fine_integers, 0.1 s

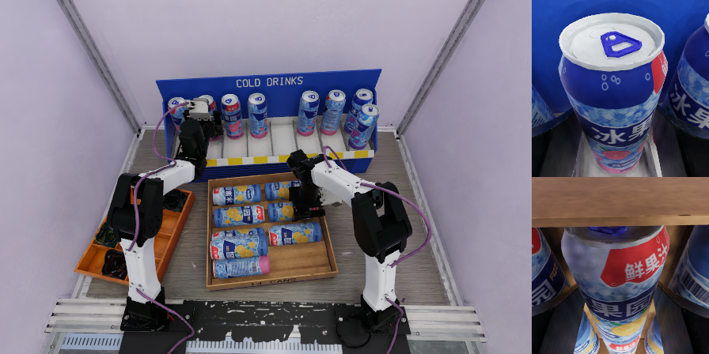R 330 -101 50, -1 0 -100, -99 -12 1, 64. L 615 200 214, 100 -3 2, -3 -100 0, 65. Camera -95 -21 892, 56 2 -83, 1 -100 -2
33020,-10144,5006,23443,-20848,-78,6446,61457,20007,21375,21783,-370,22322,6505

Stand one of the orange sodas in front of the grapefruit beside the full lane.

34212,-9631,7719,24386,-21081,668,2351,60897,20358,18461,22627,-677,21643,7958
